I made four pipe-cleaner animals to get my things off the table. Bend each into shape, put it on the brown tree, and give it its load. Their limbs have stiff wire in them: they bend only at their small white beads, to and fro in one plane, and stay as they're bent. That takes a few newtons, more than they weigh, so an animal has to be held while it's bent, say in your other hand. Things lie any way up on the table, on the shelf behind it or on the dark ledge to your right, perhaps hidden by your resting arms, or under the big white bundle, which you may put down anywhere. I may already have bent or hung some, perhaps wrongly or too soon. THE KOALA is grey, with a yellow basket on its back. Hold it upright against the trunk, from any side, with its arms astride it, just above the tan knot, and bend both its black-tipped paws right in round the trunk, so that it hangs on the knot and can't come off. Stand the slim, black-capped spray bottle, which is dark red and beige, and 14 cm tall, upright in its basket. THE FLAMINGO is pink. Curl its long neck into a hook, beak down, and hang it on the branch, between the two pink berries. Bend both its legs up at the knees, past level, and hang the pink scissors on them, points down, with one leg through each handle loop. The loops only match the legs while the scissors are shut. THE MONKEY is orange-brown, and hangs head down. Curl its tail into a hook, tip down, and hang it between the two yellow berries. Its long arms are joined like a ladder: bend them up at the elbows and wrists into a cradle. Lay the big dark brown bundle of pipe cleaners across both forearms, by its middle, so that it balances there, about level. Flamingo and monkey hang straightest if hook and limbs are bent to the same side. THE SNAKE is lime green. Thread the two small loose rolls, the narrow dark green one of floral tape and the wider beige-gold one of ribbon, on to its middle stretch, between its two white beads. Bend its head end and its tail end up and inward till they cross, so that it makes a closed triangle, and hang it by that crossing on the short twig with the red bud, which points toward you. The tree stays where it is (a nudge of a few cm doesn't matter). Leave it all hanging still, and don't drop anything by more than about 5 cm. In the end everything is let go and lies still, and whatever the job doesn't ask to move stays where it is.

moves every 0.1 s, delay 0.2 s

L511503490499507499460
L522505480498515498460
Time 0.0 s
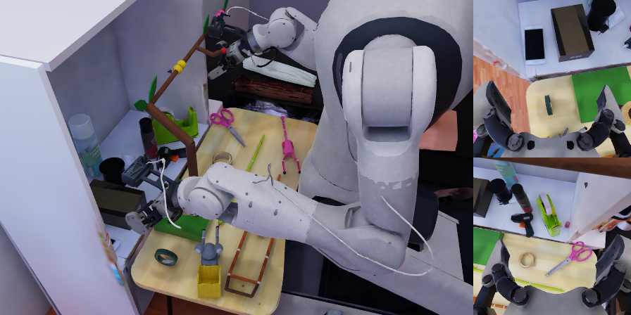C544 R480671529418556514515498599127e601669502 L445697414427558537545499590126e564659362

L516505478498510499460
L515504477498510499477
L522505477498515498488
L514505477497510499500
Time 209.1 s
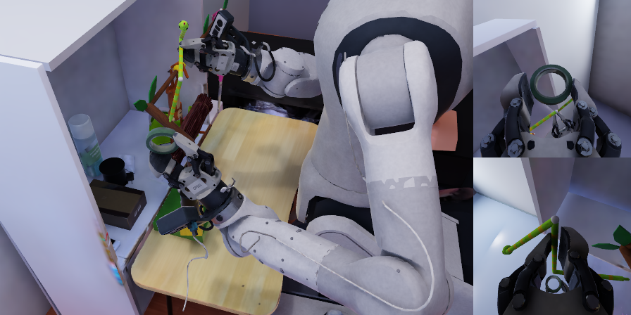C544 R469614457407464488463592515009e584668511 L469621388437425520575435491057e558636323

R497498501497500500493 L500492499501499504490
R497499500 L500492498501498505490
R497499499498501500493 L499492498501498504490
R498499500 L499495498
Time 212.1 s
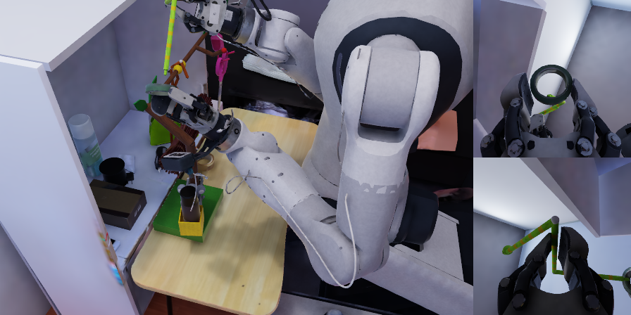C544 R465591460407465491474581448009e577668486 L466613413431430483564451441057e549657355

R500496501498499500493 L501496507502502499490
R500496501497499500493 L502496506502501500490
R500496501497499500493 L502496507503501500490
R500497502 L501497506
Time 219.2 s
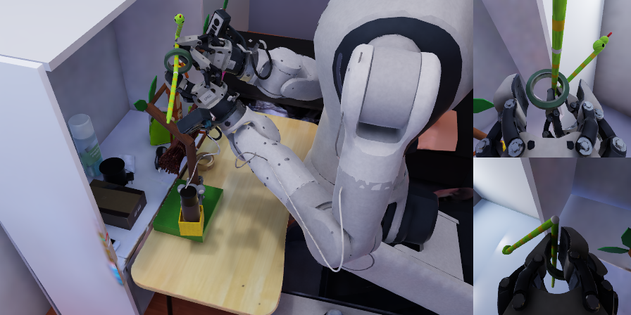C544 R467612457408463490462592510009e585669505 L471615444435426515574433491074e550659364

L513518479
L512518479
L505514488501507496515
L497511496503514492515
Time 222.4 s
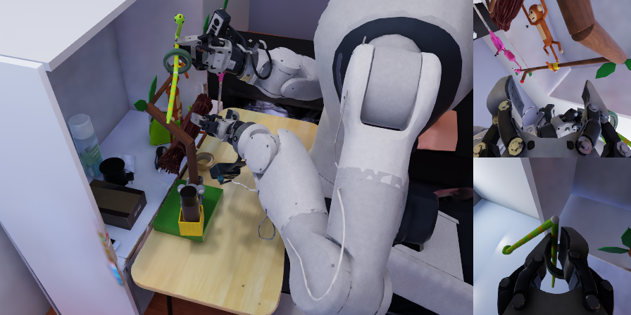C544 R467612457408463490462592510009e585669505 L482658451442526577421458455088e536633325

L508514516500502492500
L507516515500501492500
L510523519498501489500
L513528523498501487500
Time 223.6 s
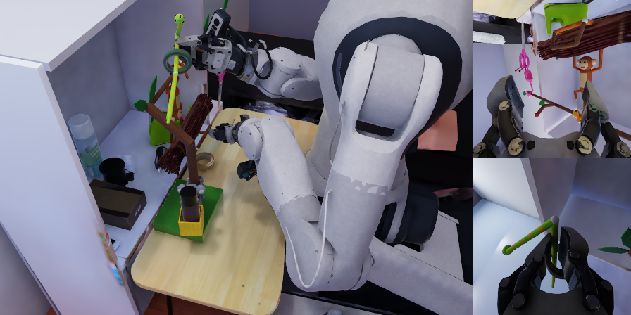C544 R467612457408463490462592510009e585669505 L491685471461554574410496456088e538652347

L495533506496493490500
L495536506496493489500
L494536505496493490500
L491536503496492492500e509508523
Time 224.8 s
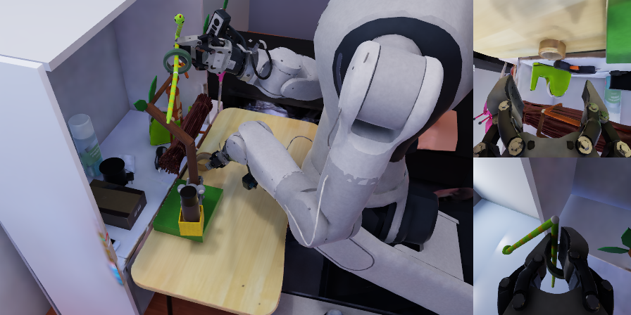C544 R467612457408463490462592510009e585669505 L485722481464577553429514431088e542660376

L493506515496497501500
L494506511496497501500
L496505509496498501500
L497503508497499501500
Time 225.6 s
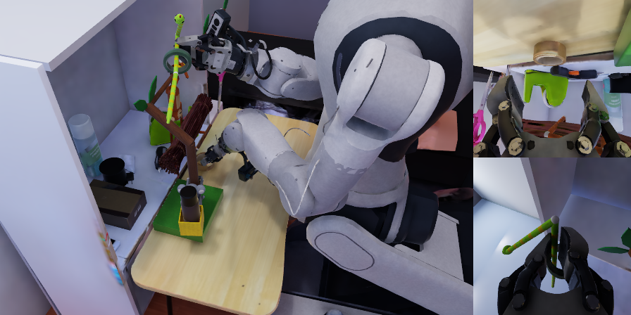C544 R467612457408463490462592510009e585669505 L480727488458581542434505425089e539658391

L498502503
hold
hold
hold
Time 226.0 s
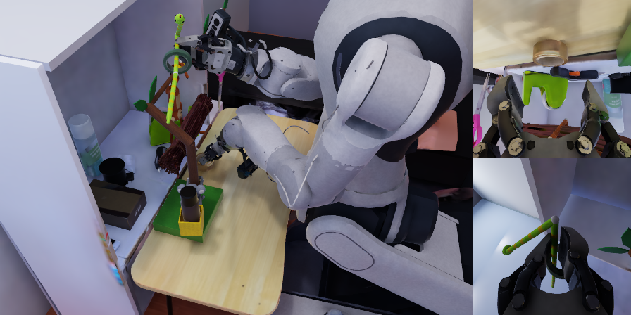C544 R467612457408463490462592510009e585669505 L479728490457581540436503423089e537657394

hold
Le485497496
Le471493492
L497500498e465489492
L498500498e464486494
L496501496
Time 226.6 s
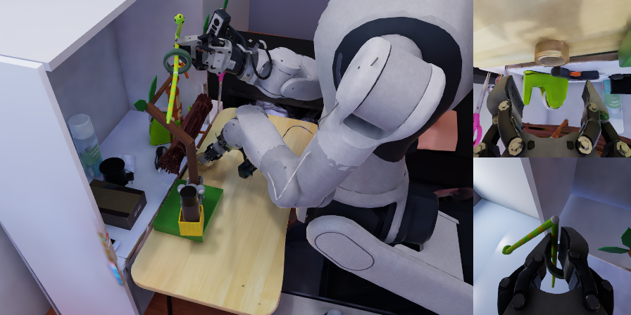C544 R467612457408463490462592510009e585669505 L480728491458581540436505423089e532655393

L493502493497500502500
L496503493
L497502494
L498501497
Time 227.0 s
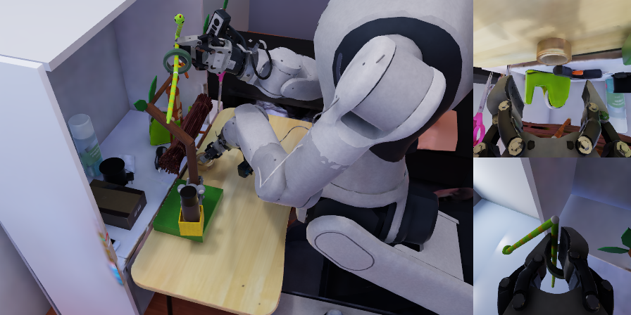C544 R467612457408463490462592510009e585669505 L480727491458581540435504424089e526653392

hold
hold
hold
hold
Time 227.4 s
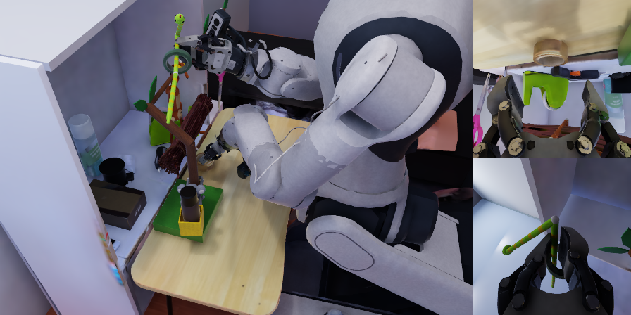C544 R467612457408463490462592510009e585669505 L479727491457582539435503424089e524652392

hold
hold
L495511504
L491519508
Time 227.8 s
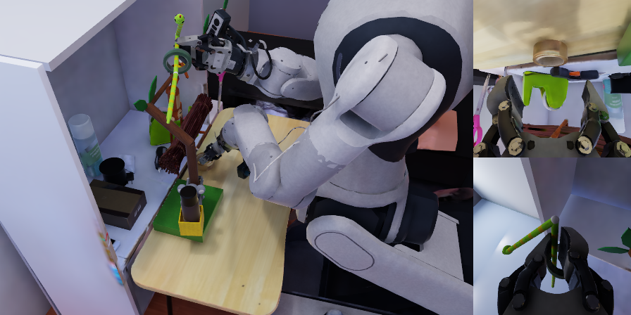C544 R467612457408463490462592510009e585669505 L479728490458582539436503424089e524652393

L490521509
L491516508
L495509504
L497507504
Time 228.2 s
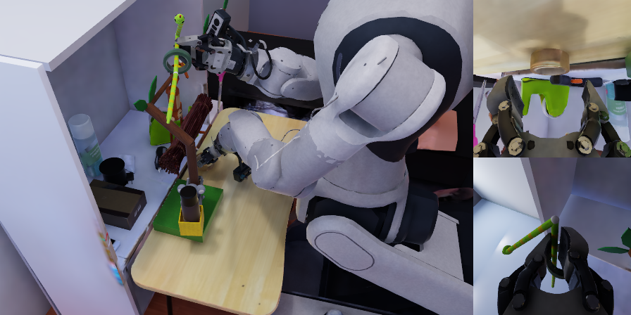C544 R467612457408463490462592510009e585669505 L476734493457581539435503424089e525651399

L497507505
L497507505
L496507504
L497506504
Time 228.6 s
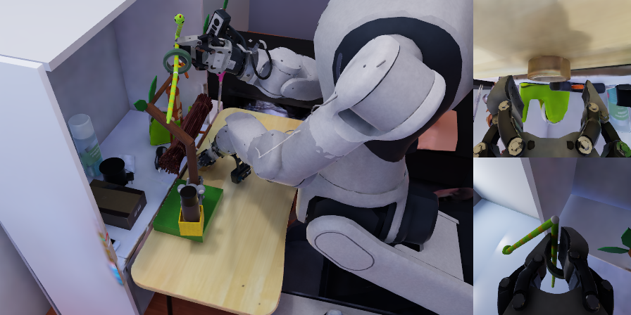C544 R467612457408463490462592510009e585669505 L474737495457582539435503424089e526649404

L497505504
L498506504
L499504504
L500502502500500500460
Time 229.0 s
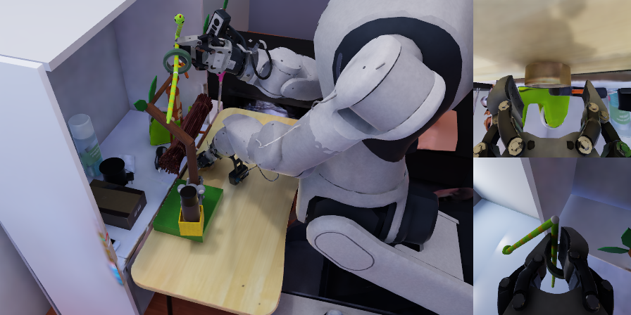C544 R467612457408463490462592510009e585669505 L472740496457582539435503424089e527647409

L500500502501500500460
L501499502501500500460
L501500501500500499460
L502500501500500499460
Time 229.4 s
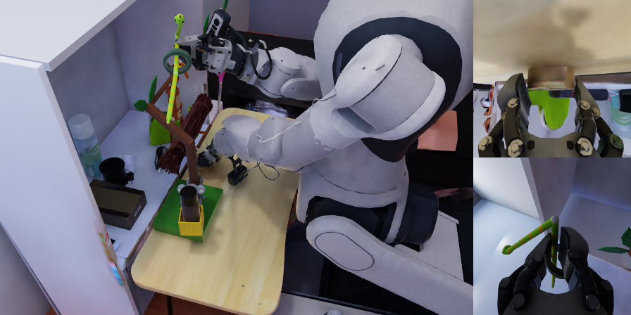C544 R467612457408463490462592510009e585669505 L472741496457581539435503424065e527646411

L501500500500500500460
hold
hold
hold
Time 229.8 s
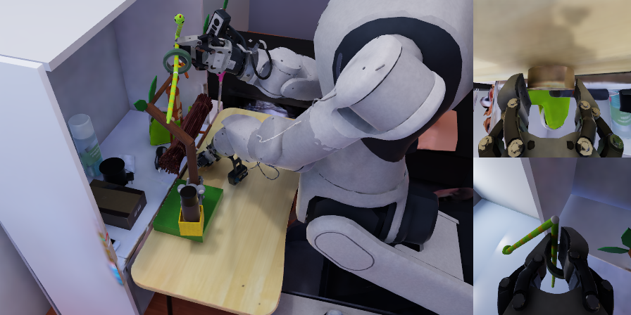C544 R467612457408463490462592510009e585669505 L472741497457581539435503424065e527646410

hold
R504502504500500501493 L506488494
R507503508 L513476488
R508505510500501501493 L518470488
R507503509 L520470489507502499490
R505503507500501501493 L519470487511502499490
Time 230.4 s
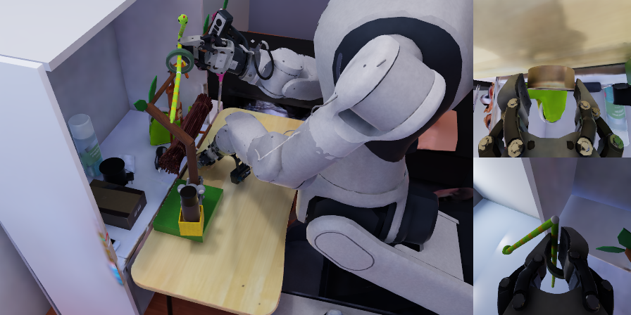C544 R469613459408462490461591511009e587669507 L475735492457582538436502423065e526650400

R504501506 L517475483511502499490
R504502505 L516474484512502500490
R504501505500500501493 L515473481514502500490
R504501505 L514476482513502500490
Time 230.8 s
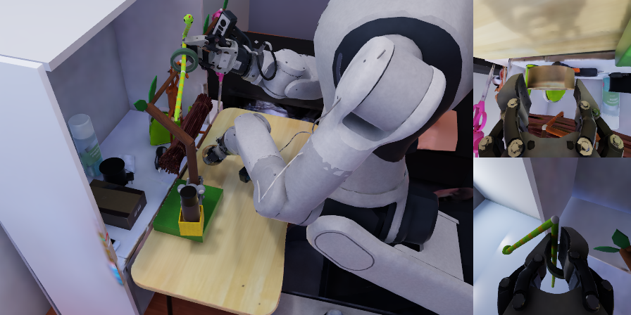C544 R471614461408461491460591511009e590669509 L481724487458576550434513426065e526654381

R504502505 L512477480512502501490
R504502505500500501493 L513474479514503501490
R504502505 L511478479512502501490
R504502506 L509479478512502501490
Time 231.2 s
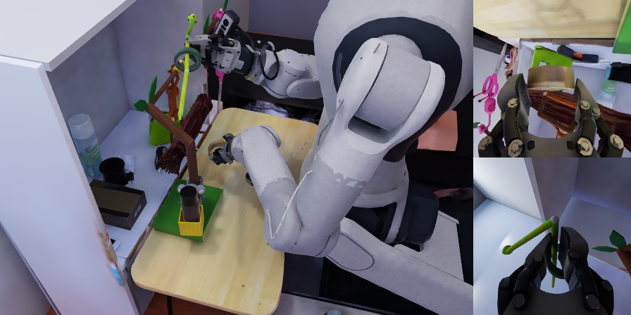C544 R472615463409460491459590511009e592668510 L487714480460565565431525432065e530655364

R504502506499501501493 L510476477514503502490
R504501505 L507481477511502502490
R504503505 L507481477511502502490
R505502506500500501493 L506476475513502503490
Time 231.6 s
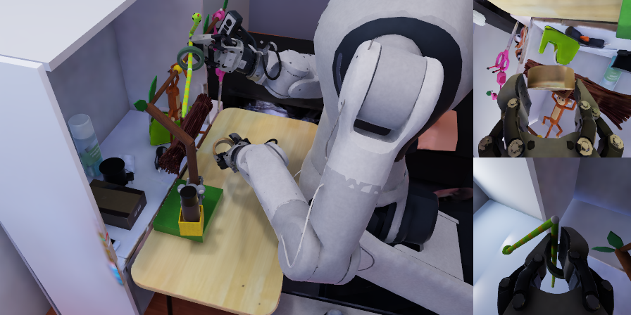C544 R474615465409458491458590511009e594668512 L491705471461550577428535440065e535651349

R504502506 L504482476510501502490
R504502506 L504482477511502502490
R505502506500501501493 L504478474514503504490
R504501506 L502484475510502503490
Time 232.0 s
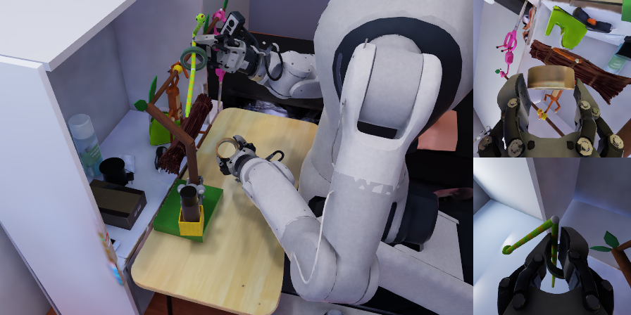C544 R476616467410458491457590511009e596667514 L493696462462535586425542450065e539646338

R504502506 L501485475510501503490
R505502507500500501493e509499500 L501478474513502505490
R505502506e509499499 L500485476510501504490
R505503506500501501493 L498486475510501504490
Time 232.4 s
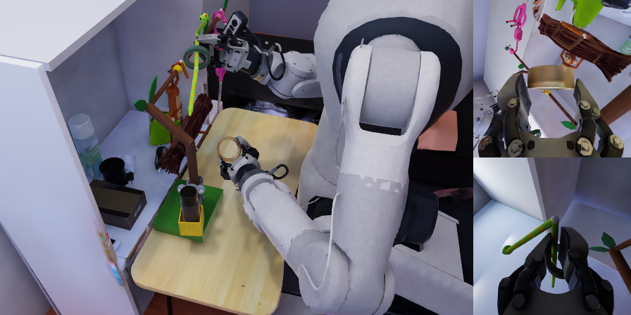C544 R477617469410456492456589511009e598667515 L494687453464516592421546461065e541640330

R506502506 L498481472512502505490
R504503506499500501493 L497487474509501504490
R505502507 L496486476510501504490
R505503508500501501493 L496481473512501505490
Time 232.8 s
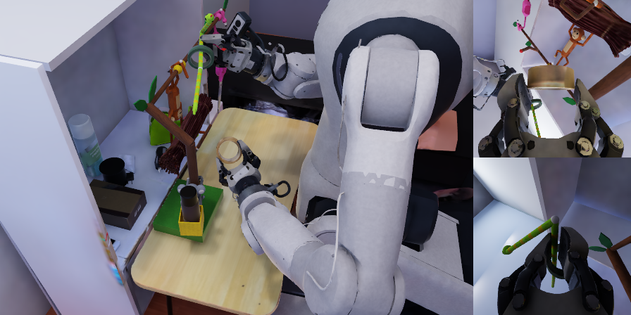C544 R479618471411455492454588511009e602666516 L494679443466498594417547471065e541635325

R505502506 L494486476509500505490
R505502506 L494485477510500504490
R506502508500500502493 L494479474513500505490
R505502507 L494484477510500504490
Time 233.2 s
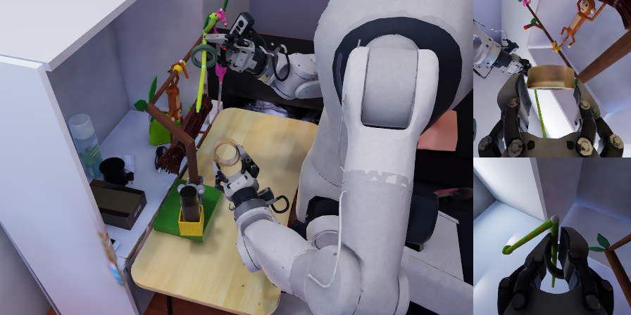C544 R481619474412454493453588511009e604665518 L493672433468481593413545479065e541633323

R505505507 L493483478510500504490
R506504508500501501493 L492476476512501505490
R506503508 L491479479510500504490
R506503508 L491477482510500504490
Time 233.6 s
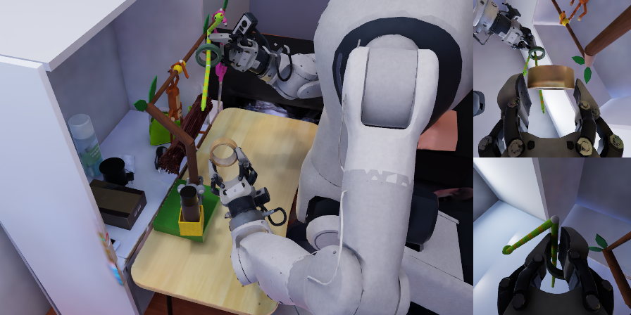C544 R484619476413452493451587511009e606664520 L492663424471463588410543488065e541632322

R506503508499500501493 L493472482512501504490
R506503508 L491472482512500504490
R506504508500501501493 L493470486511500504490
R507504509 L494466490510501503490
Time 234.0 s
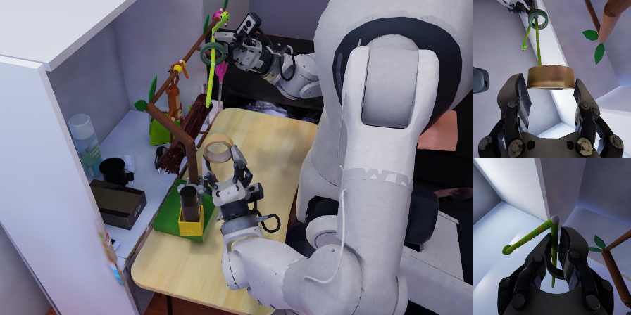C544 R486620479413450493450586511009e609662522 L489652416474447581408539496065e540631322

R506504508500501501493 L495465492510502503490
R504502506 L496475494507501503490e506502500
R503502505 L498480498505501502490e508503500
R503502505 L500481500505501501490
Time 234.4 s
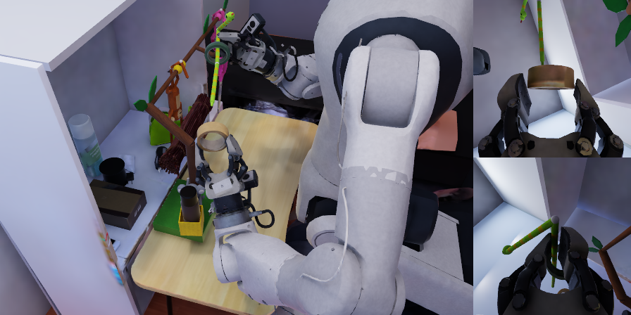C544 R488622482414449494449585511009e612660524 L487640412477436573407536502065e539629321

R503501504500500501493 L501482501505501501490
R503501503 L500485501503501500490
R502502503 L499487500503501500490
R501501502 L500490500e504503501
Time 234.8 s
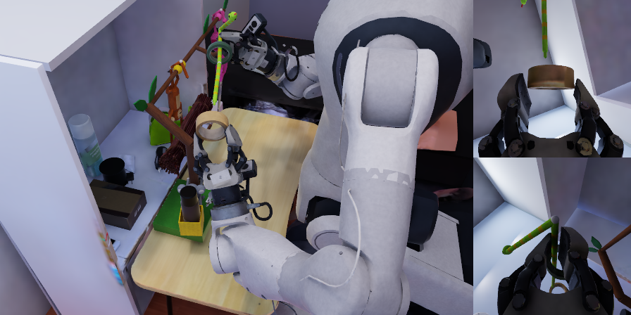C544 R490622484415448494448585511009e613660525 L487634412479431570406534506064e540630321

R501501502e503501496 L500491500502500501490e506504501
R501501502e503501496 L500492501
R501500502 L500493501502501500490
R501500502 L500492500502501500490
